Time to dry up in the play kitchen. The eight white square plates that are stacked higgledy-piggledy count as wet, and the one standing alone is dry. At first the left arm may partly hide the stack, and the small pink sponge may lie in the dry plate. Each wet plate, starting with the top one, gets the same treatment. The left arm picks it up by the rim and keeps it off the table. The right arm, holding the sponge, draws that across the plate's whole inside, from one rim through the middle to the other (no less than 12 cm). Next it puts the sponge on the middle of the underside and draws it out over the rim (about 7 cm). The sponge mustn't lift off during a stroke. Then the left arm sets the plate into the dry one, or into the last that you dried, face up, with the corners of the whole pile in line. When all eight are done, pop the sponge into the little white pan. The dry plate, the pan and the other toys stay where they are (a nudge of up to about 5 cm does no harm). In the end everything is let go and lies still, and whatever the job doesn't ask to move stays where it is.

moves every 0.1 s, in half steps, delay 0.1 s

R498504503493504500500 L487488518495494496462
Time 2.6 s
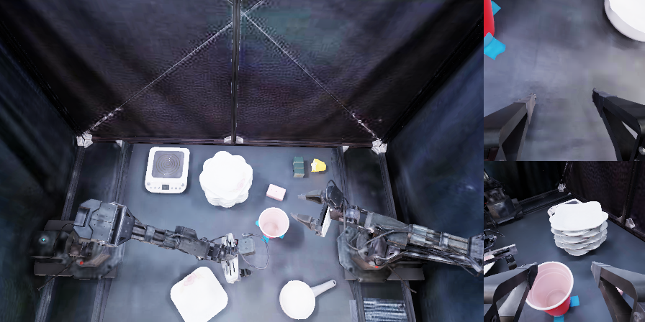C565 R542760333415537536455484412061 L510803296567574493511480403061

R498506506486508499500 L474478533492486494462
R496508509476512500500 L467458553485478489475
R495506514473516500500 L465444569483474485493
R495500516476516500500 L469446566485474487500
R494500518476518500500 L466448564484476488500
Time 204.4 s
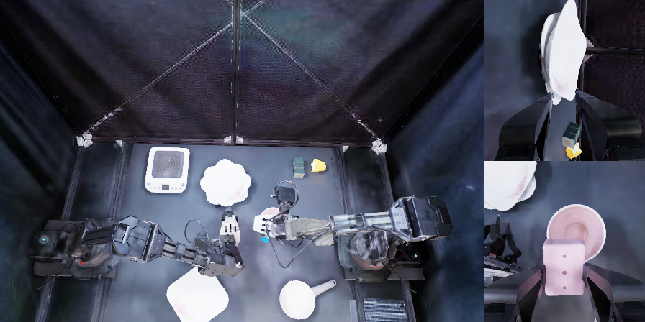C565 R524767318492595529402488513035 L490792341493545589500411545022

L495538521498498496500
L490548525
L489542522
L489538522
L491534523
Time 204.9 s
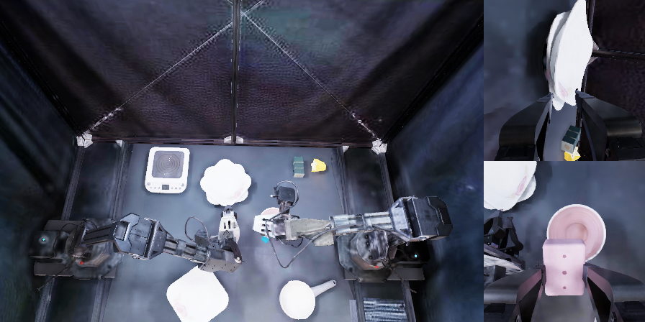C565 R524767318492595529402488513035 L490795344494547588495412546022

L490530520
L491528519
L491526516
L491526516
L491526516
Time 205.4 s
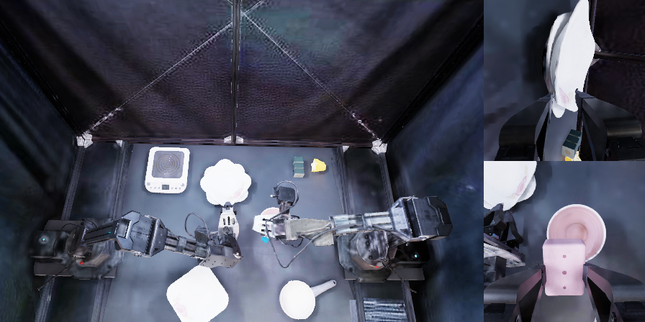C565 R524767318492595529402488513035 L490797348494547588495412546022

L490526517
L491524513
L492522511
L490522507501500506493
L491524506501500506493
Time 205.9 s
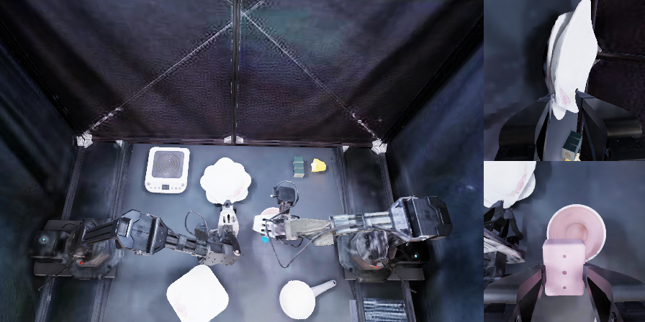C565 R524767318492595529402488513035 L490798350494547588496412546021

L492524504501500506481
L491524506502498504484
L492520504502500504495
L492522504
L492520504501500506500
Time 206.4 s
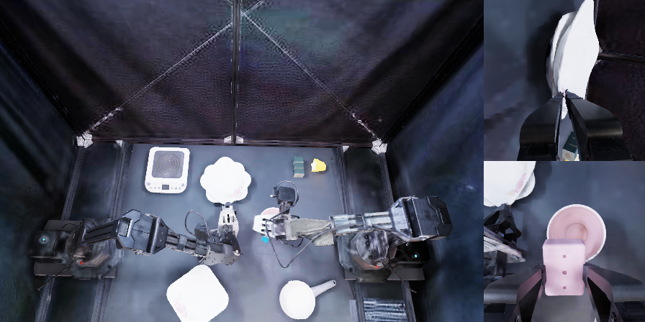C565 R524767318492595529402488513035 L490799350495547588495412546000

L490520503
L492518501
L493510503
L497506500
hold
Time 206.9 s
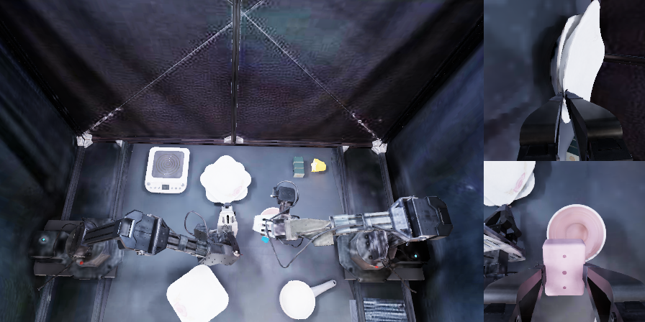C565 R524767318492595529402488513035 L489801350494546589497411546000

hold
hold
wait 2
L497500493
L495500489502498501500
L495496484502496501519
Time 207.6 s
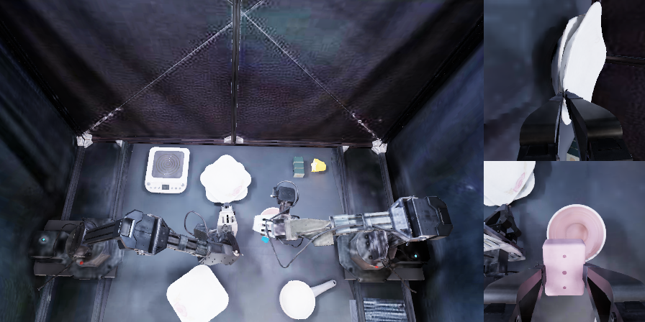C565 R524767318492595529402488513035 L488801350493546589497411546000

L495496479502496501519
L500494480502498501514
L506492478
L508490476
L510490480
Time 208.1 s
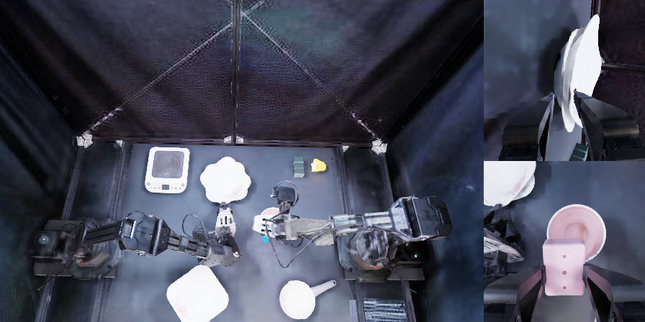C565 R524767318492595529402488513035 L485802349488545589497411545019

L509490484
L509490487
L511492485
L509490487
L509490487
L510492490
L507494493
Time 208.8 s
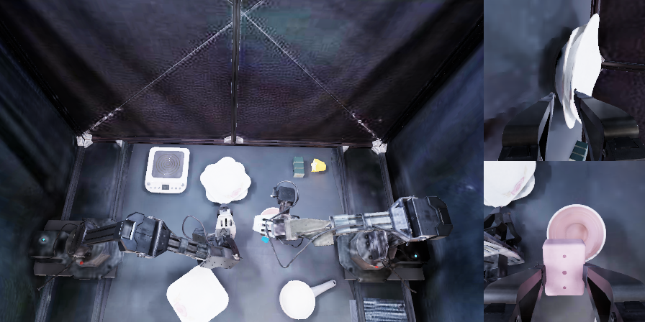C565 R524767318492595529402488513035 L486802348489545589497411545019

L504494498
L501496498
L503496500
L503496500
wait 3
L499496504500502503506
L496498509501506508506
L494498515502508511500
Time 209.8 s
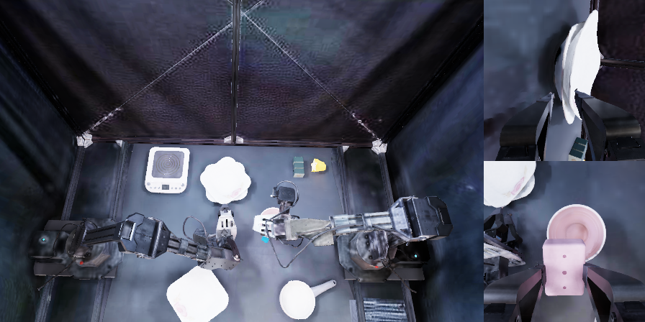C565 R524767318492595529402488513035 L487801347490544589498410544023

L491498523502508511500
L491500519500504507500
L492500521
L490502525
L490502525
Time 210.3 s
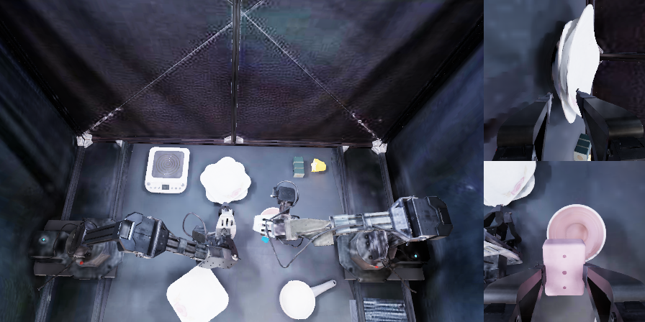C565 R524767318492595529402488513035 L487801349493543590505410544025

L490500525
L491500523
L491502519
L491502516
L492504511500500503491
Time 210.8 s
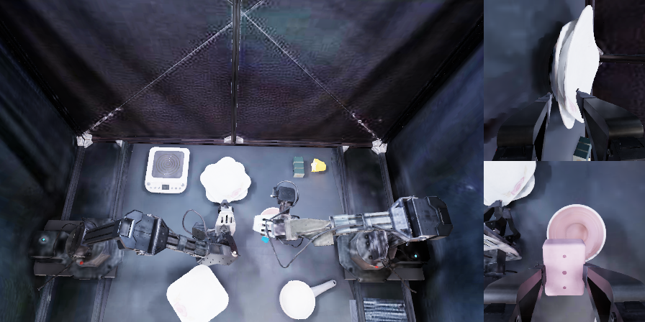C565 R524767318492595529402488513035 L487801351493543590505410544025

L492506511500500503491
L492506511500498503480
L490506510500498503484
L492506511500498503495
L493506510
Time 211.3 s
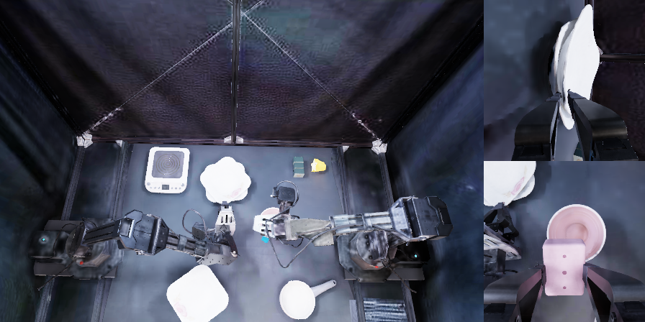C565 R524767318492595529402488513035 L487801351493543590505410543006

L490506510
L490506510
L491506509
L494506508
L494504508
L495506504
L496504502
L497504500
L497504500
L497504500
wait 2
L498504503
hold
L499502502500500500514
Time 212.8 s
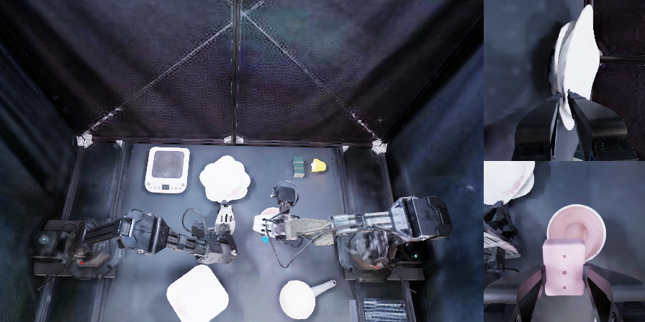C565 R524767318492595529402488513035 L486801352493543590505410543006

L498502499500500500510
L501500498500500497507
L506494495
L504494498500502493500
L503494500501502488500
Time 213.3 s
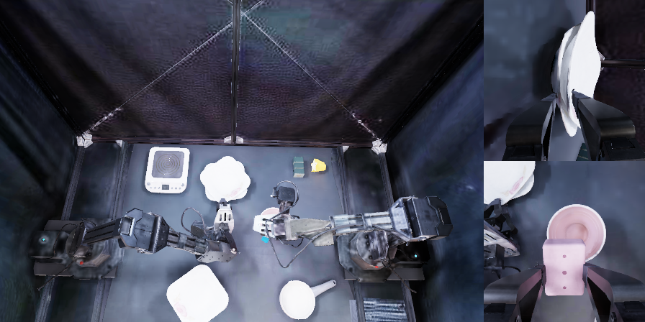C565 R524767318492595529402488513035 L485802353491543590505410544015

L499494502501500488500
L500490503501500488500
L502490501500500490500
L502488501500500493500
L503488500499500494486
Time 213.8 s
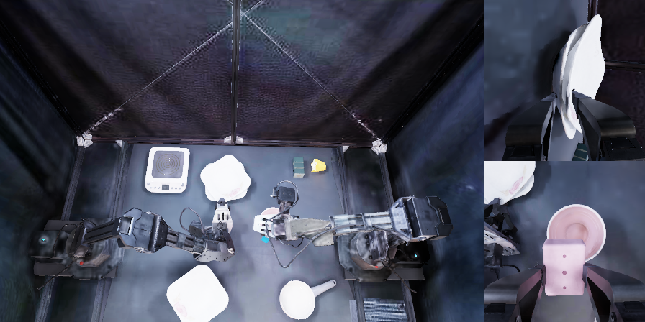C565 R524767318492595529402488513035 L484803354493543590501410543015

L504488498501502496486
L504488498501500496490
L504488498501500496490
L505490496501500496490
L505490496
L502490497
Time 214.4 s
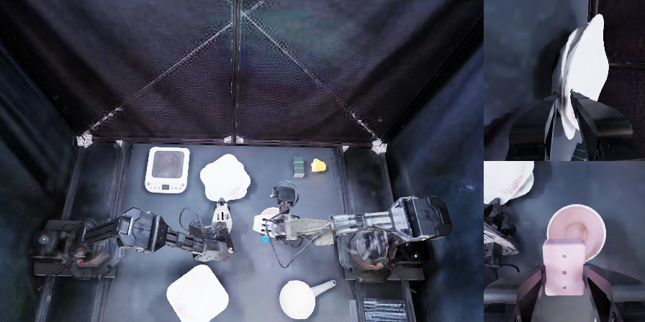C565 R524767318492595529402488513035 L484803354493543590500410543012

L504492498
L504492498
L503496500
L503496500
L503496500
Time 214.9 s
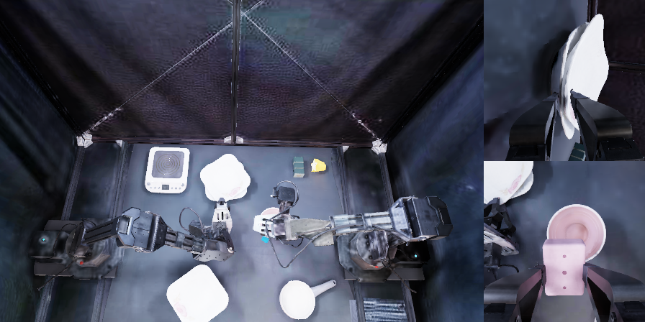C565 R524767318492595529402488513035 L484802354494543590499410543010

L500498500500500500494
L501498498500502500494
L501500498500500500494
hold
hold
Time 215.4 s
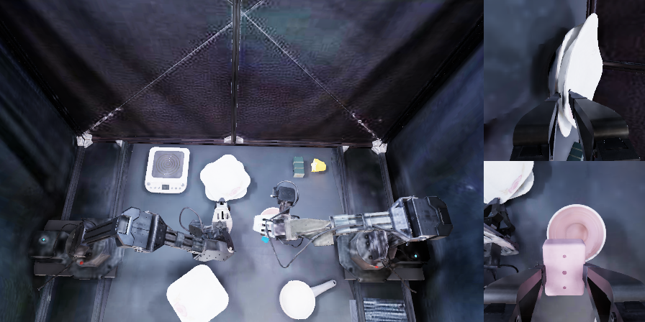C565 R524767318492595529402488513035 L484802354494543590499410543007

hold
L500488500
L500474500
L500450500499504502494
L503430500502508501494
L498432499503518502494
L496444499506528505494
L498460499507538507494
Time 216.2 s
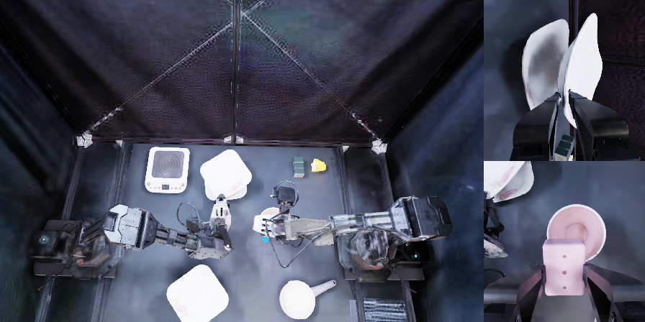C565 R524767318492595529402488513035 L484791355499542591502409542007

L500472497507544510494
L500476497509548511494
L500478497509548511494
L499480494510548510494
L498482496510546510494
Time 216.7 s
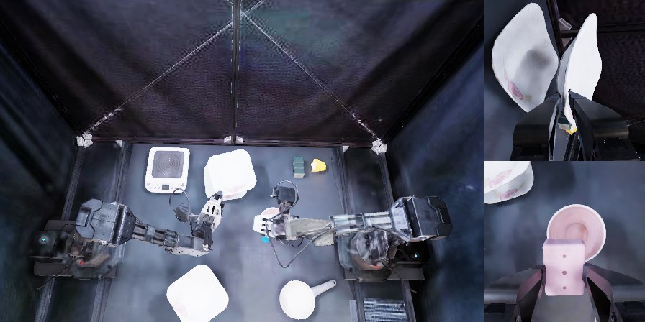C565 R524767318492595529402488513035 L484784354526538589521408533007

L497482498509546511494
L498482499509546511494
L495482504509544511494
L494486505511544513494
L495486504511544513494
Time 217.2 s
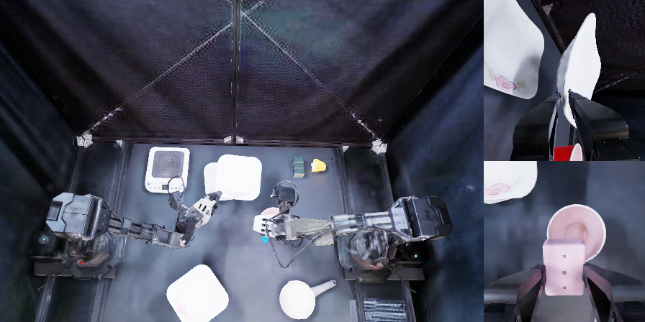C565 R524767318492595529402488513035 L484778352554535577535408517007

L493488503511544513494
L493486503509544511494
L494486501509544511494
L496486499509544511494
L494486498510544510494
